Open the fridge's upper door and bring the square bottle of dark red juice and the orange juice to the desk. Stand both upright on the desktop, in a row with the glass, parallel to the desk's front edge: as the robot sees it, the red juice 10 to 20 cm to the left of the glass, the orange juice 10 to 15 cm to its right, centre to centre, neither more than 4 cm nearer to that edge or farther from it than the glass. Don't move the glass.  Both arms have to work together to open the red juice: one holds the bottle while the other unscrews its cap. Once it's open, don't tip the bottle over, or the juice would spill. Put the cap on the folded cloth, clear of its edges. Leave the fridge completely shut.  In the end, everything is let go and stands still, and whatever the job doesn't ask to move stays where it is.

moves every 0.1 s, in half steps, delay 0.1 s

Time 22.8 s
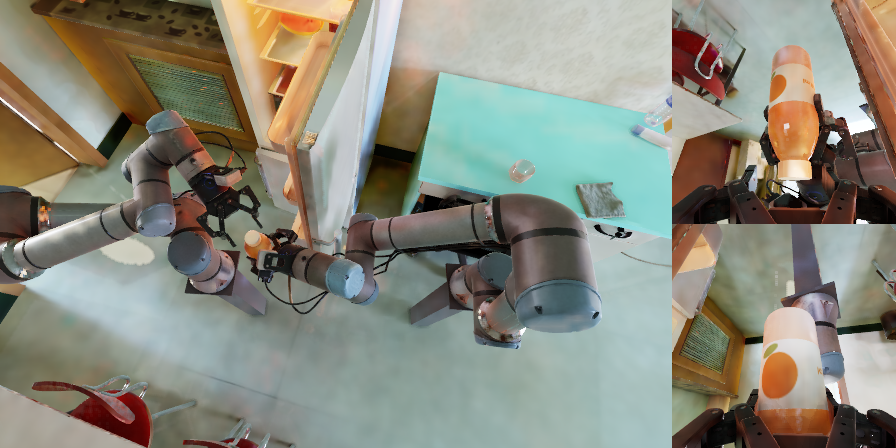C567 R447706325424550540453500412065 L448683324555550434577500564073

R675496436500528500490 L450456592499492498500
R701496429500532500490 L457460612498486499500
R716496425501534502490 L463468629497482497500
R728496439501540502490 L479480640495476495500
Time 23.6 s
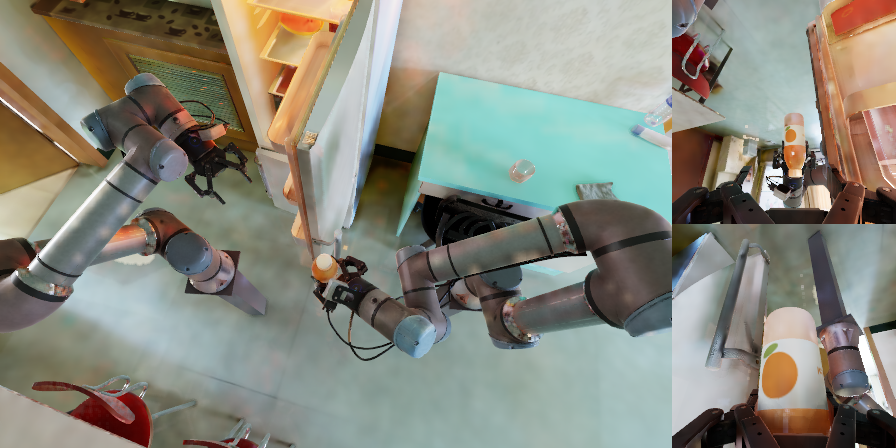C567 R497705313441551562428500431065 L442677353566548442566500575078

R667492651502562501490 L556516643491482490500
R639494685501562502490 L572518634490486486500
R619494704501564502490 L585520627488490485500
R606496716500562500490 L586518614488494485500
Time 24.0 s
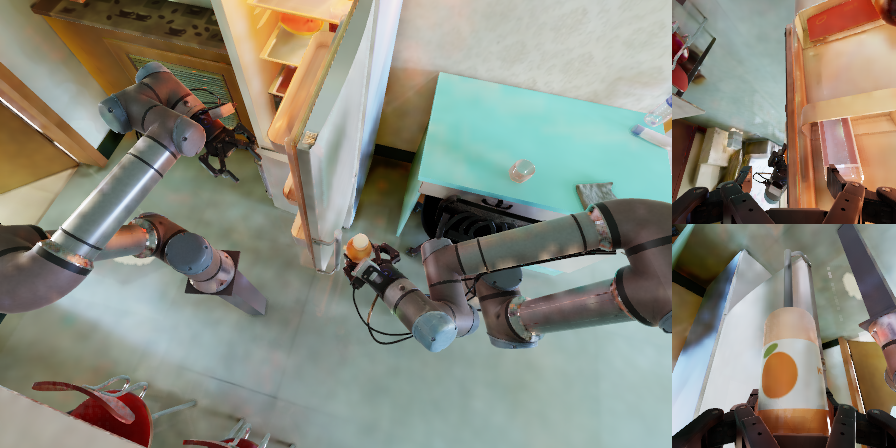C567 R516705331458550576413500451065 L449678370572542445561500580078

R601496722500562500490 L584518602490496486500
R600496724500558500490 L568514579491498490500
R600498724500556500490 L555512560494498491500
R603500721500554500490 L535508538497500495500
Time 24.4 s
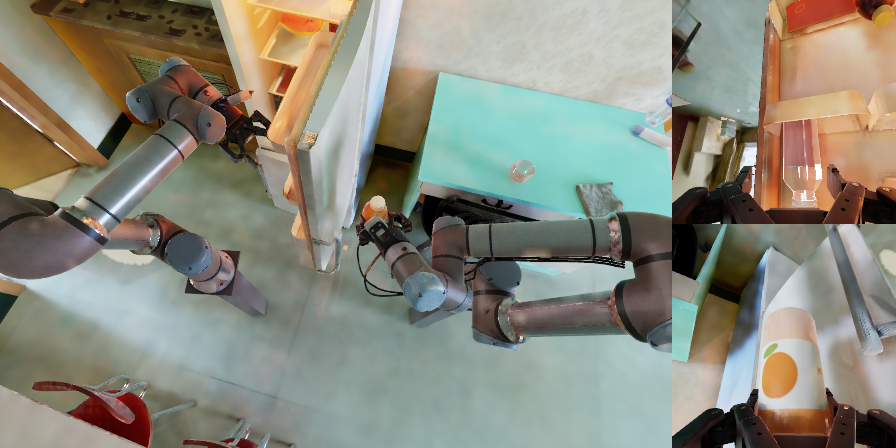C567 R526704355476550583404500472065 L457680380575536445559500581078

R605502721500552500490 L521504524
R610504717500548500490 L511502512
R612508717500544500490 L506502507
R618510715502540499490 L503502503
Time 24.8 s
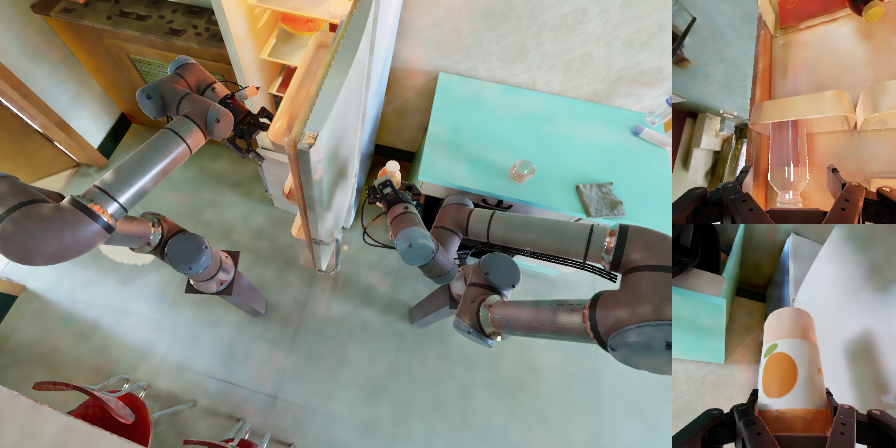C567 R540705385497551586400500496065 L460681384576534444559500581078

R620512715502538499490
R623516712502534499490
R627516709502532499490
R635516702501530502490
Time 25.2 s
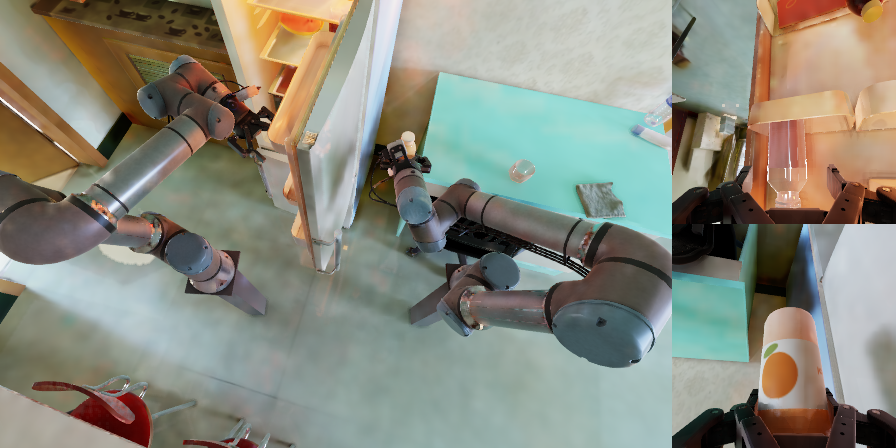C567 R552706407509550586400501510065 L461681384576534444559500581078

R644518696501528502490
R663520681501528502490
R677522665502526499490
R697522639502524499490
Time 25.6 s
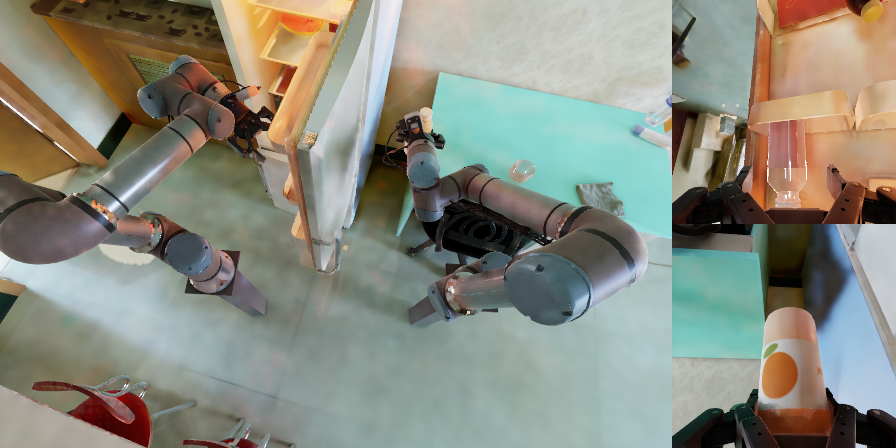C567 R571709434520551584403500523065 L461681384576534444559500580078

R710524615502524499490
R724524582502520499490
R732526557500518500490
R737526527500516500490
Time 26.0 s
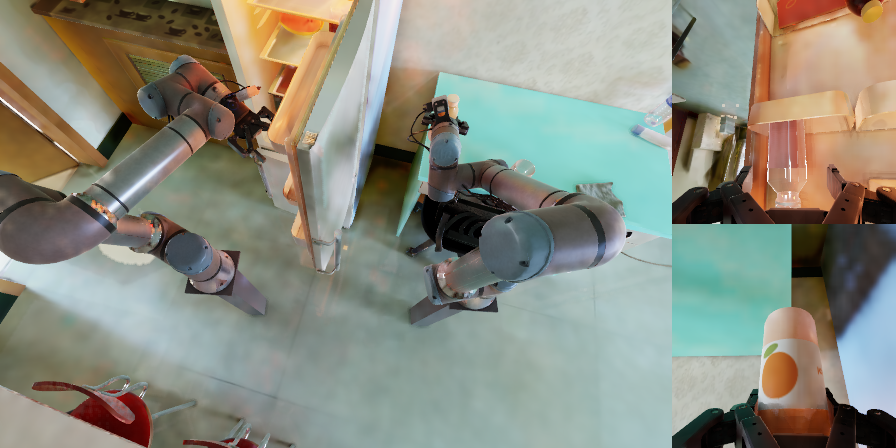C567 R593712446527550582405500531065 L461681384576534444559500580078

R739524506500514500490
R739520481502512499490
R739520465502510499490
R736518453502508499490
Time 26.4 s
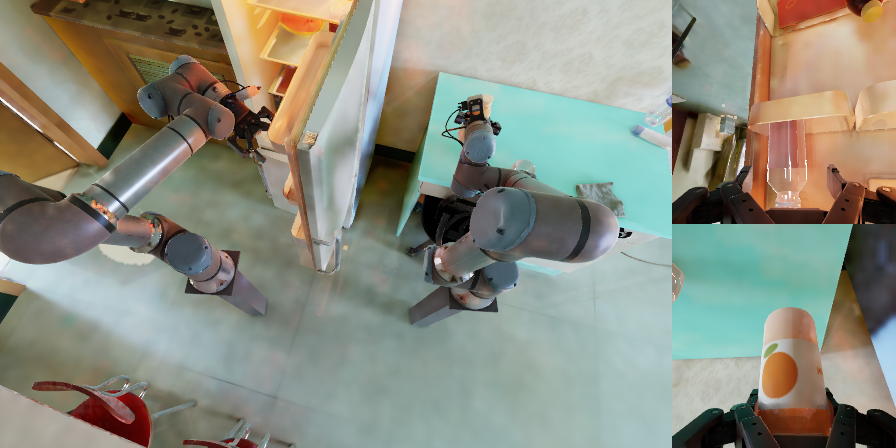C567 R626716448532551580407500538065 L461681384576534444559500580078

R734518445502508499490
R733518441502506499490
R732518439502506499490
R734518437502506499490
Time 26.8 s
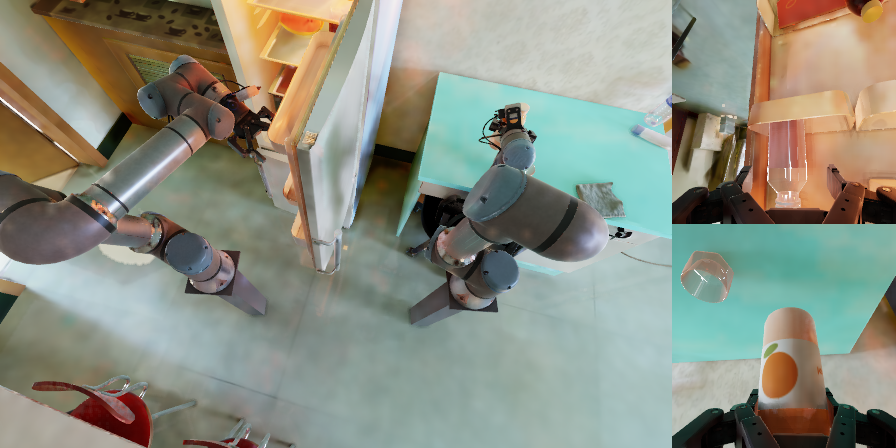C567 R651718442534551579408500540065 L461681384576534444559500580078

R734518437502506499490
R734524437500506500490
R734524437500506500490
R724546440500506500490
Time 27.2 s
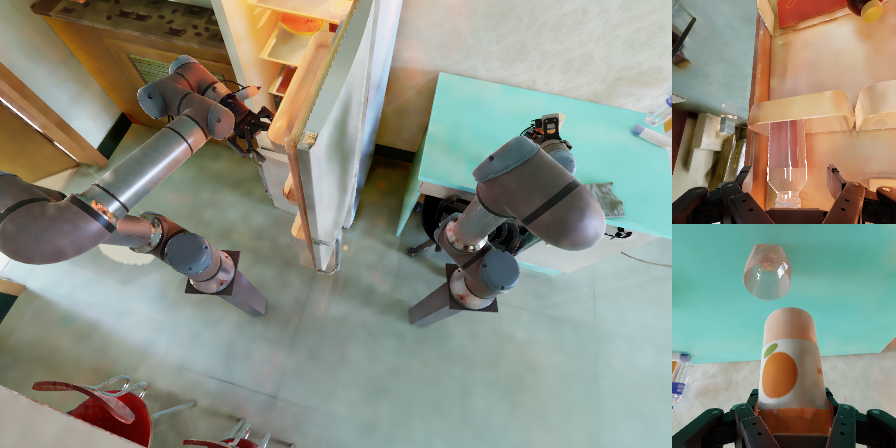C567 R682721434537550578410500543065 L461681384576534444559500580078

R714570442500506500490
R678614452
R645650460
R600662472
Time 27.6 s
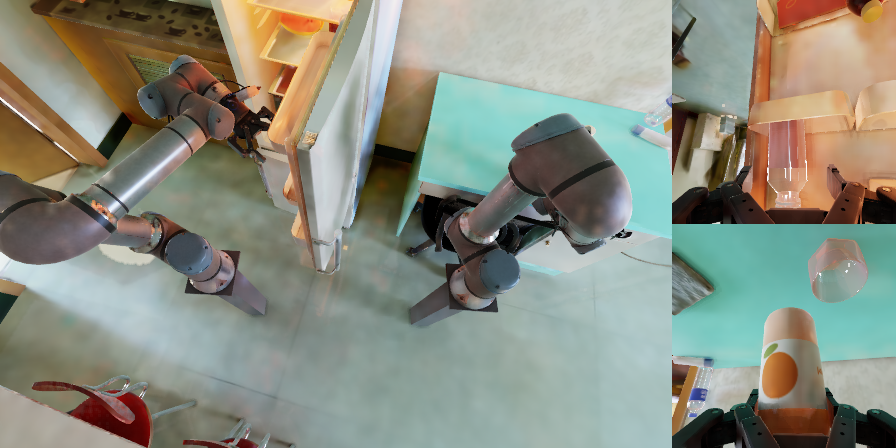C567 R704729429538551577410500544065 L461681384576534444559500580078

R567662480
R538638488
R519614493
R509584496
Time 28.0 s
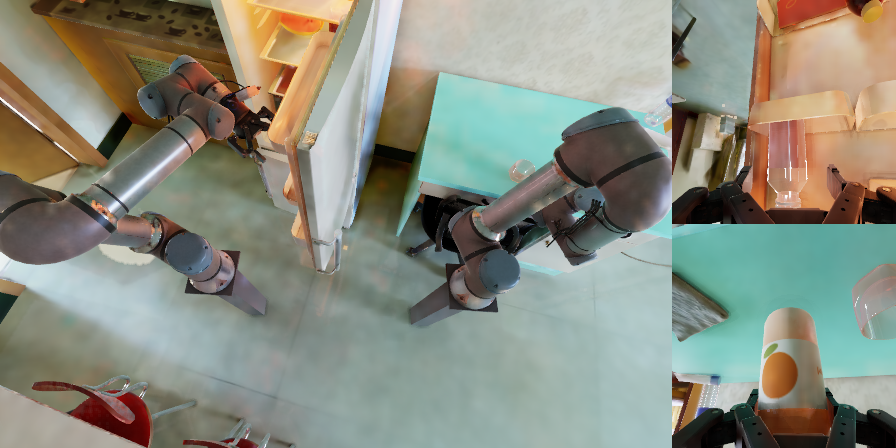C567 R714749426539551577411500545065 L461681384576534444559500580078

R503562497
R502540499
R500524500
R500512500
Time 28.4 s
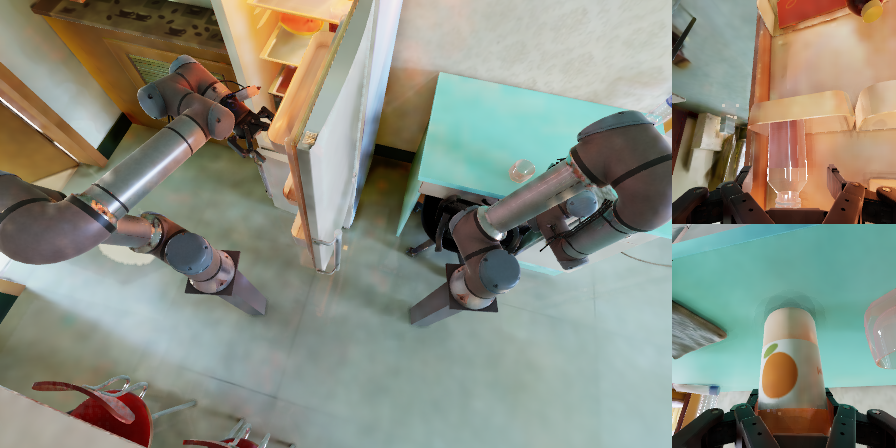C567 R715757426539551577411500545065 L461681384576534444559500580078

R500506500
hold
hold
hold
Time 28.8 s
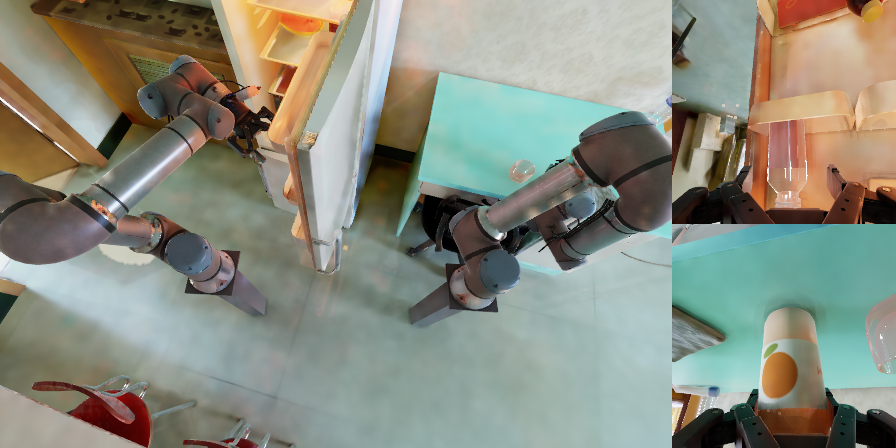C567 R715757426539550577411500545065 L461681384576534444559500580078

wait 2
R500502500
R500504500
R500506500
R500500500
hold
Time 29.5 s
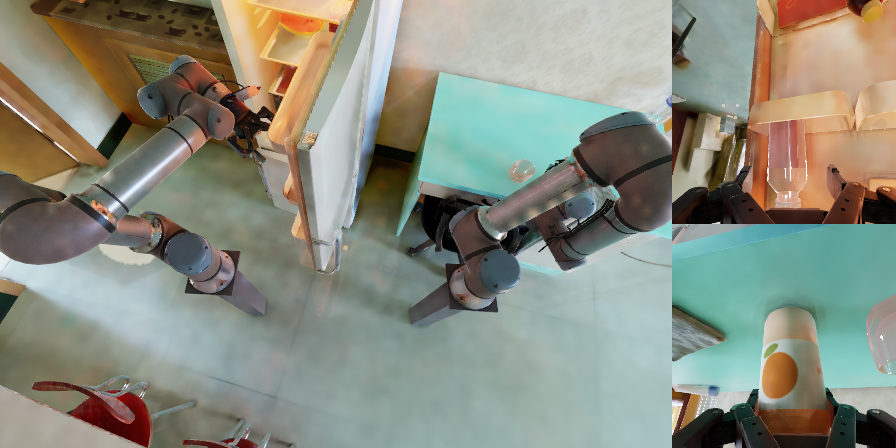C567 R715757426539550577411500545065 L461681384576534444559500580078

R500498500
R498496501
R498494501
R500492500
R500492500
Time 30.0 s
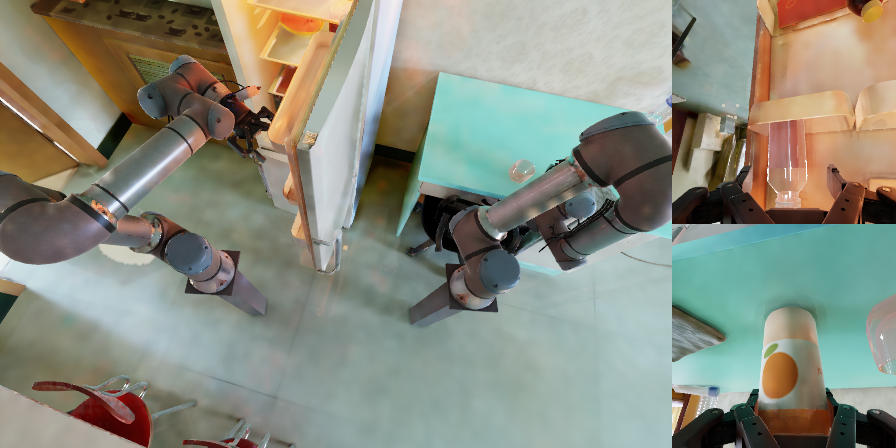C567 R715757426539550577411500545065 L461681384576534444559500580078

R500492500
R498494501
R498496501
R498496501
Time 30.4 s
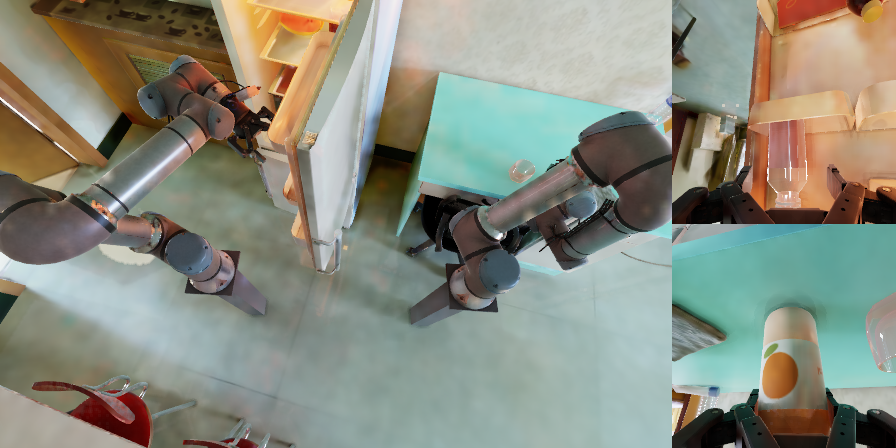C567 R715757426539550577411500545065 L461681384576534444559500580078

hold
hold
hold
hold
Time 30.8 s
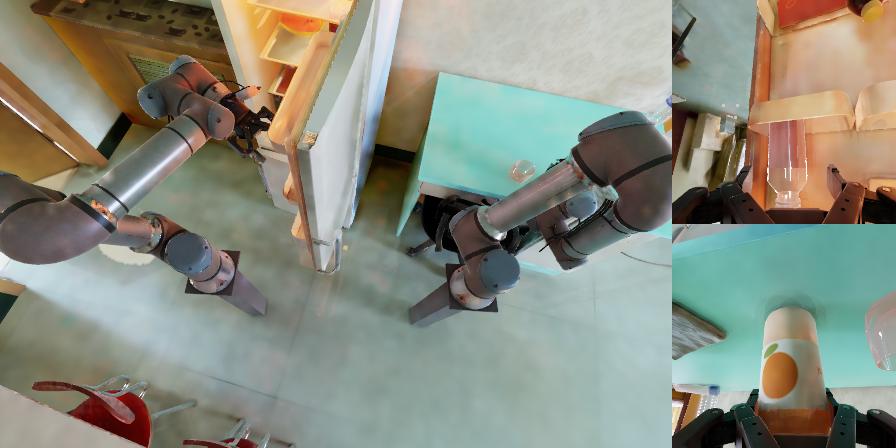C567 R715756426539550577411500545065 L461681384576534444559500580078

hold
R500500500500500500523 L507502494
R499500498500500500523 L512504491
R495494489500500500523 L529512478
R491488480500500500523 L545516468
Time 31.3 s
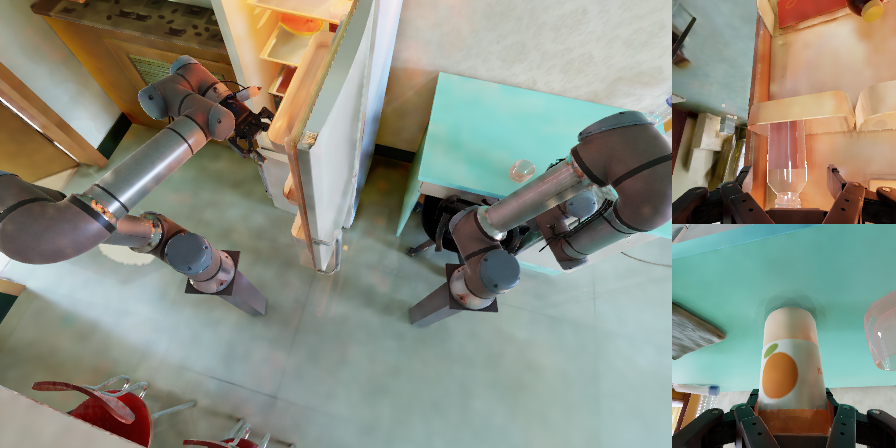C567 R714756426539550577411500545065 L461681384576534444559500581078

R477468452500500500522 L563522455
R465454429500500500506 L573528448
R455428406 L579530440500502500500
R448408394 L583532437
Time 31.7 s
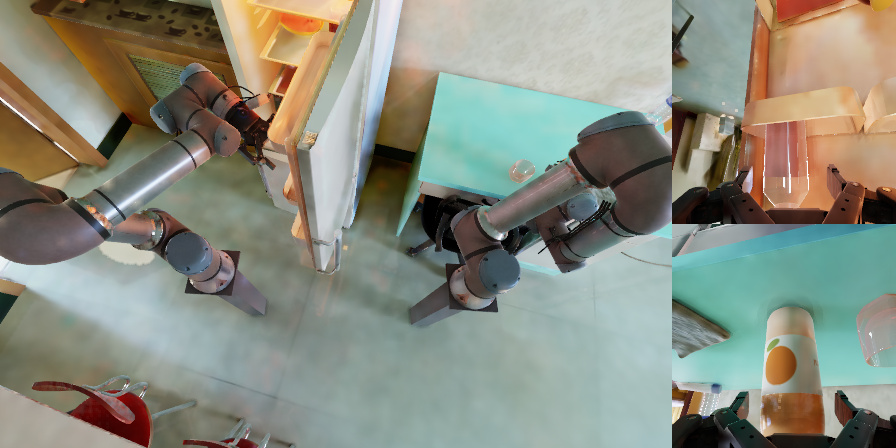C567 R711752420539550577411500545087 L469685379576535444559500580078

R450392402 L580532436
R454380413 L577534439
R465396437 L563528448
R474414455 L549522458
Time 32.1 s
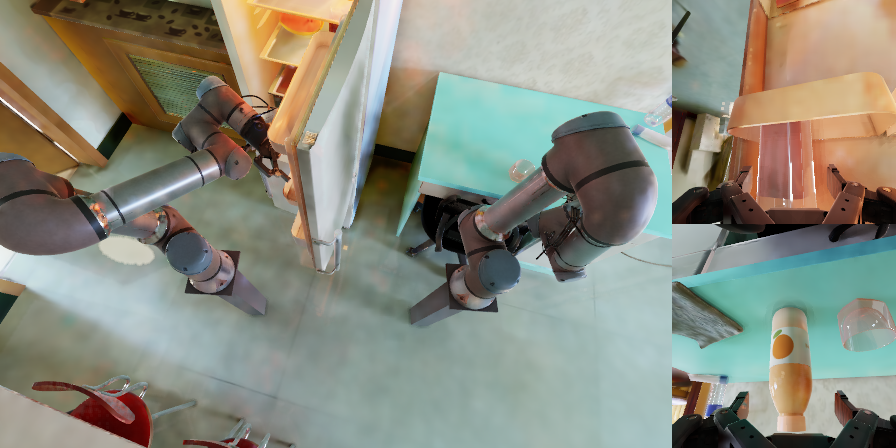C567 R706738408539550577411500545087 L479688372575535444560500580078

R482444472 L532514473
R490466484 L518510483
R494482491 L510506491
R497492497 L505504495
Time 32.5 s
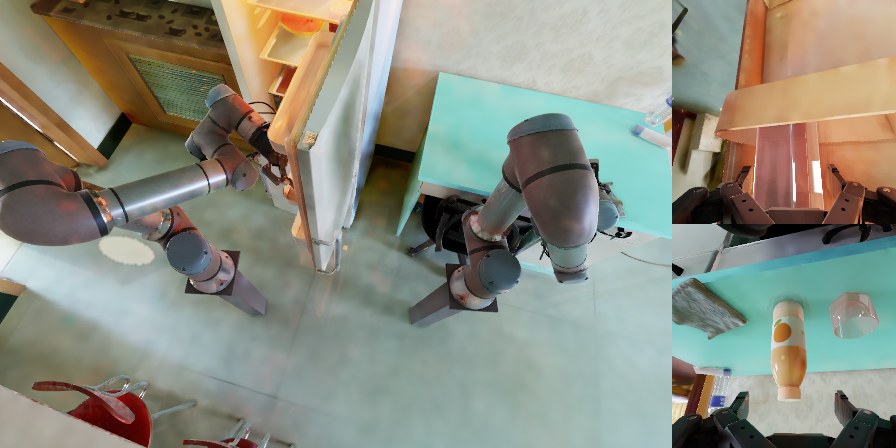C567 R704732405539550577411500545087 L483690369575534444560500580078

hold
hold
hold
hold
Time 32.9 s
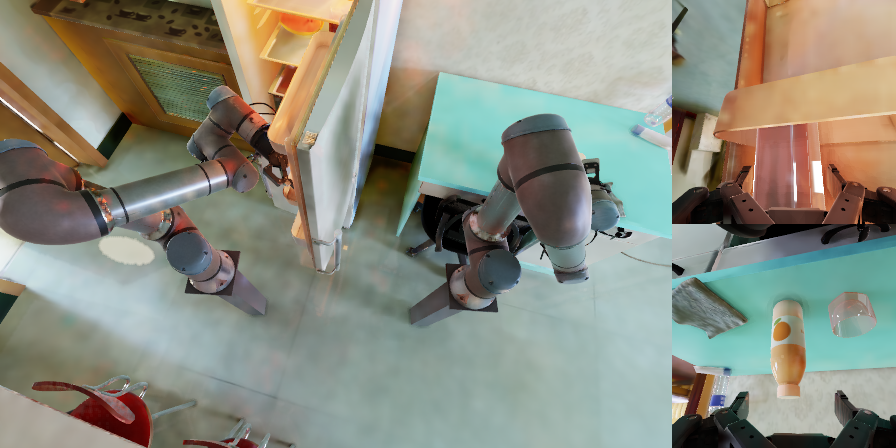C567 R704731405539550577411500545087 L483690368575534444560500580078

hold
R488498503500496500471 L501500502500500500460
R477496508498494501471 L501498502500500500460
R439488520494484500471 L501498502500500500460
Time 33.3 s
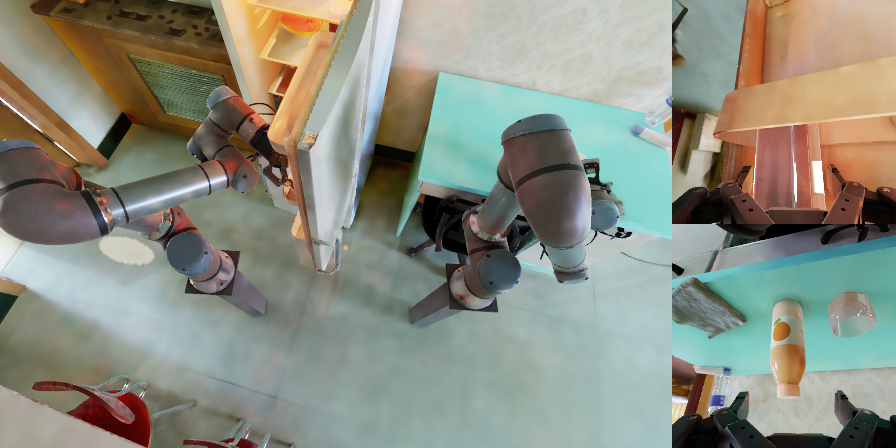C567 R703731405538550578410500544087 L483690368575535444560500580078

R405482531490474501490
R359474547484462500482 L500498500500500500460
R324468556480454501500 L500498500500500500460
R299462563476446502500 L497486503500500500460
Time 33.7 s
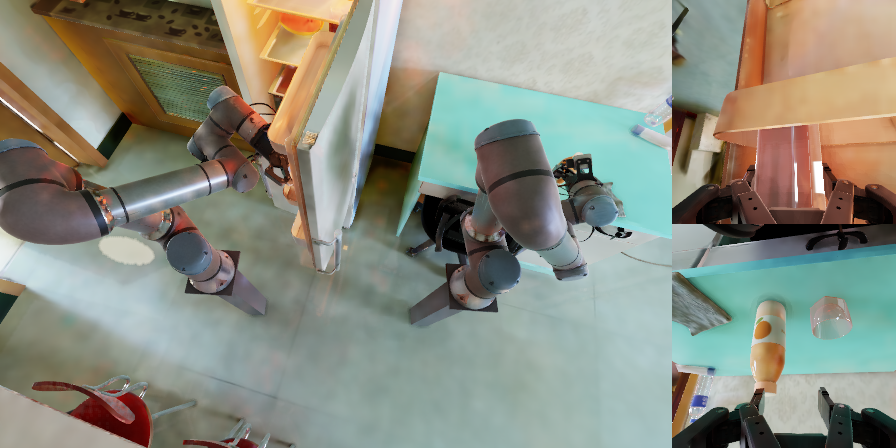C567 R691729409529554579406501534058 L483690368575535444560500580066

R283458565476442502500 L495474503499500498460
R272458560476438502500 L489452507
R266458553475436500500 L486432508
R260462540477432500500 L471424516500498500490
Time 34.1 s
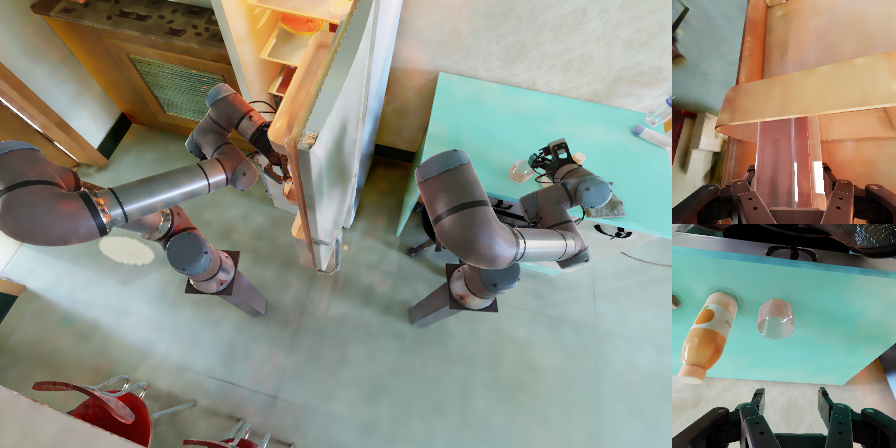C567 R665724417509562578401502510058 L482687369575534444560500580066

R257464528480428501500 L456422522500496500490
R255466512484426500500 L430438533500490500490
R255470498486424502500 L410456542500486500490
R255474479490420503500 L391474551500482500490
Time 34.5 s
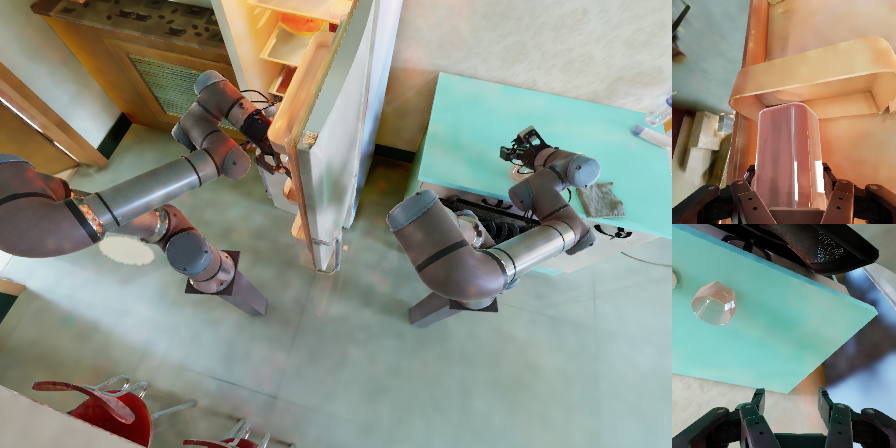C567 R636720421486568572402502480058 L476679372576535445558501581066

R257476464493418504500 L378484557499480498490
R261480447495416505500 L365492562499474498490
R263484432499416504500 L354496567501468498490
R267488416502416506500 L339502573501458498490
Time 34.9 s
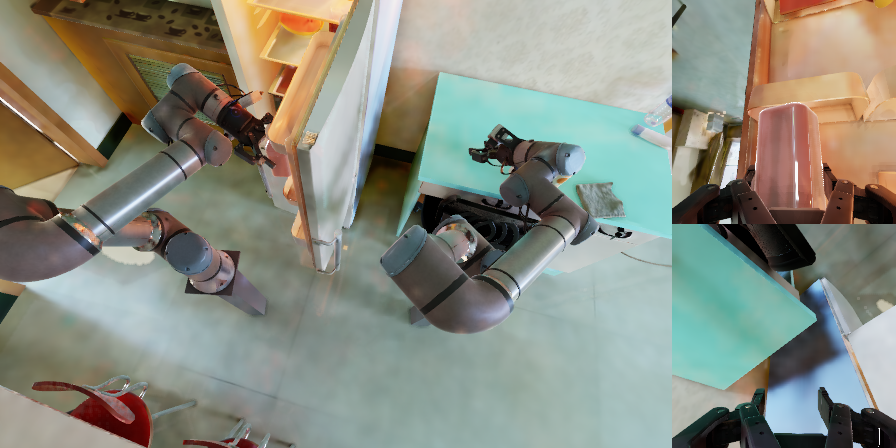C567 R607717416462570561415499448058 L462677380581534453550501587066

R272492404504414507500 L327506580502448499490
R276494393506414509500 L316508585500440500490
R280496386506414509500 L306512588500434500490
R284500378509412510500 L302514589500432500490
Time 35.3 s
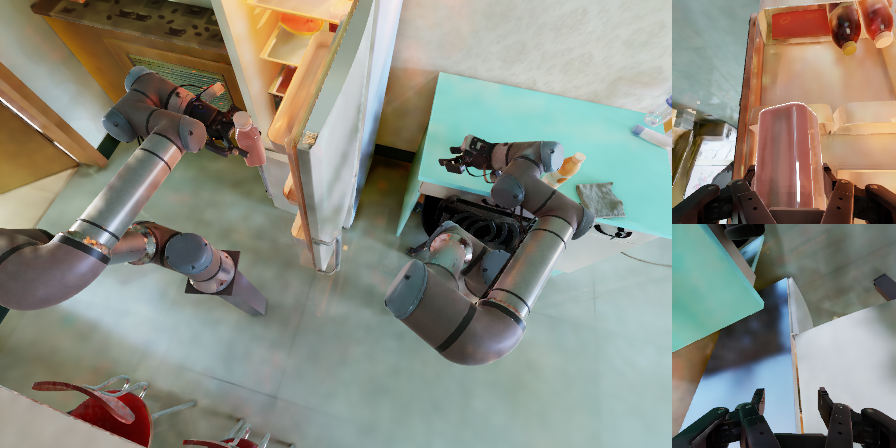C567 R579717405441568544438498421058 L441678390590534472530500595066

R287504374507412511500 L298514590500430500490
R293510366507408513500 L297516592500428500490
R298514360505406513500 L297516592500428500490
R304520353504402515500 L295518593500428500490
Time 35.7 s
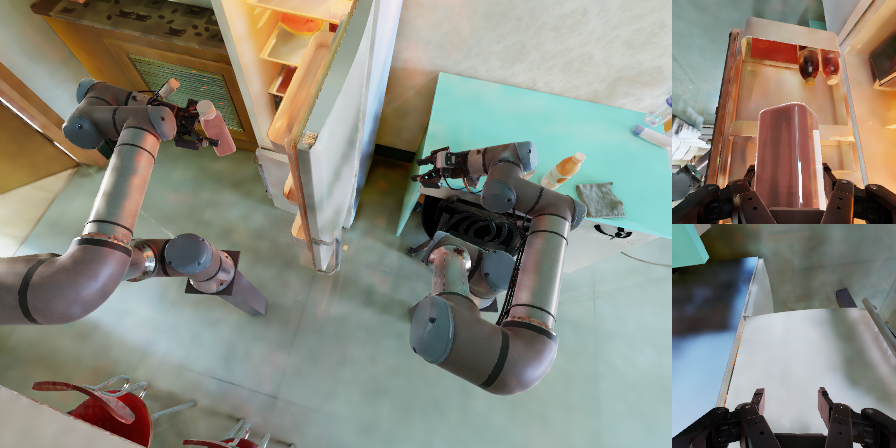C567 R554717390426563521471499404058 L417680402594534499501500600066

R311526345503398518500 L297518592500428500490
R319532338501396518500 L311516584500434500490
R326538332499394519500 L328514578500440500490
R347540341496400518500 L365510560500454500490
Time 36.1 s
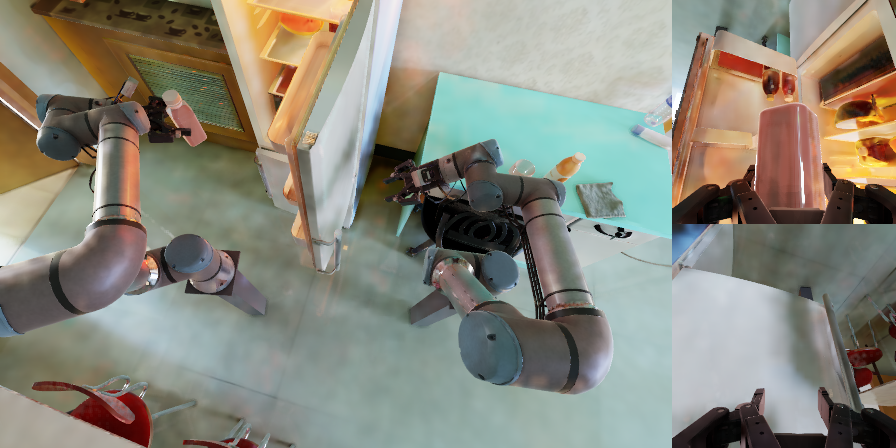C567 R534720374419558493508499400058 L396682411591535523475500597066

R365540353496408518500 L396508546502464499490
R397534382497428513500 L433504530502478499490
R423528411497444511500 L459502517502486499490
R451518440498464507500 L480502509500492500490
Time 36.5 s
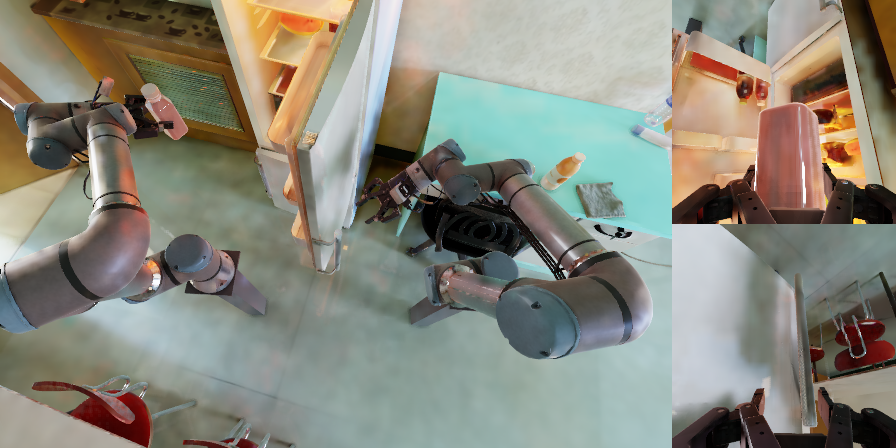C567 R516725355425552459548500412058 L381683418586534538459500591066

R470512464499478504500 L491502504
R485506481499488502500 L496502501
R492502492
R495502497
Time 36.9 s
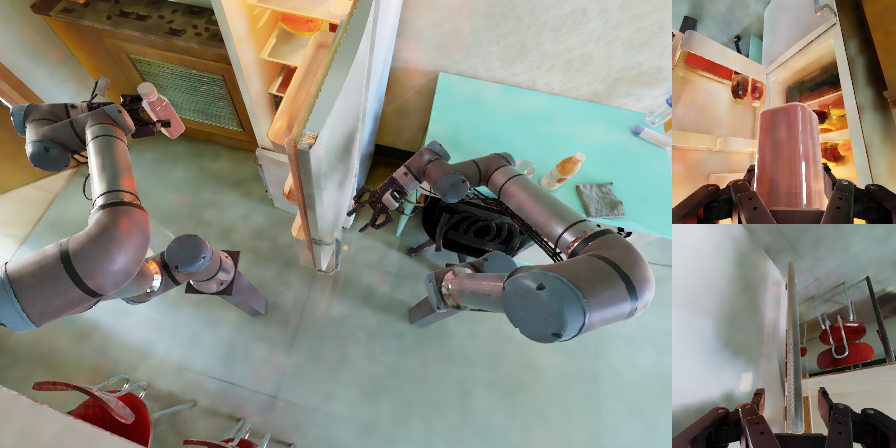C567 R512726351428550452555500417058 L380683418585534540457500590066

R498500499
hold
hold
hold
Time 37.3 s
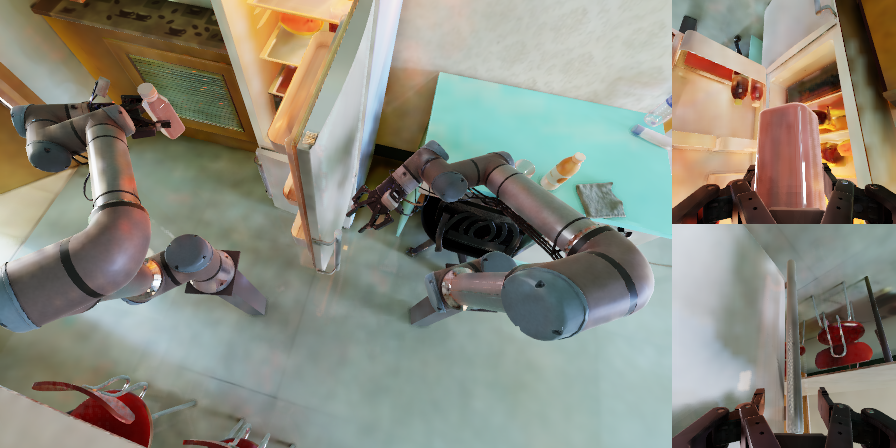C567 R512726351428550451556500417058 L380683418585535540457500590066

hold
R495504495
R490508492
R474522478
R460534467
R448542458500498500500
R440546452
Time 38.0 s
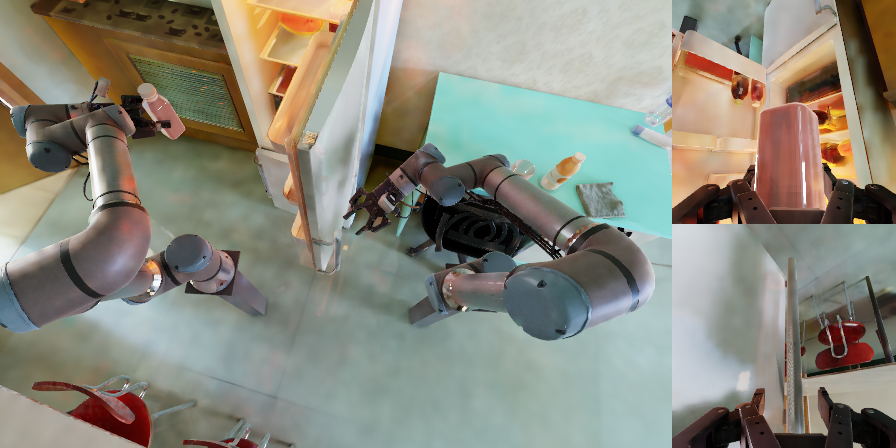C567 R509729348429550452556500417058 L380683418585535540457500590066

R439544456
R442540459
R436532475500506500500
R429524490500512500500
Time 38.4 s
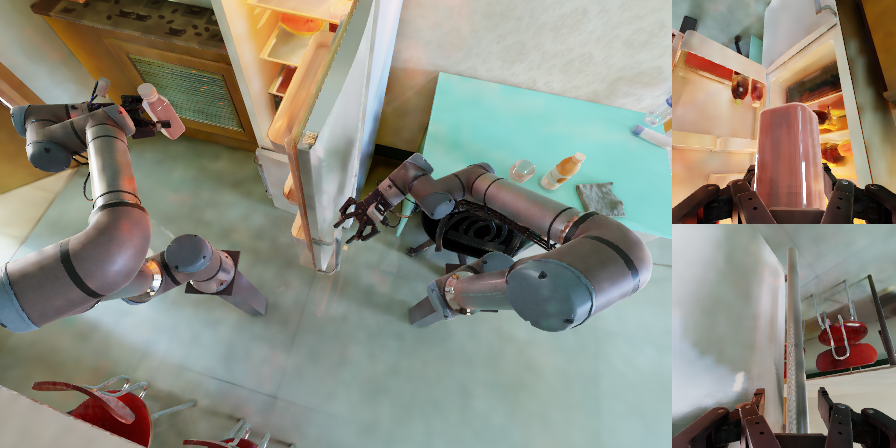C567 R501734344429550451557500418058 L380683418585535540457500590066

R410520505500522500500
R395518517500528500500
R372520531500536500500
R354520542498540501500
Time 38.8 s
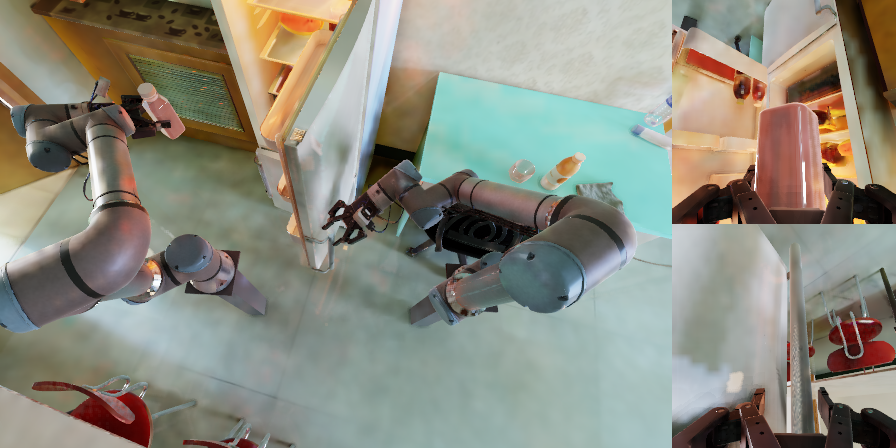C567 R490736345425551458549500413058 L380683418585535540457500590066

R341522556499546502500
R329522567499550502500
R329524580499552502500
R327524591501552502500
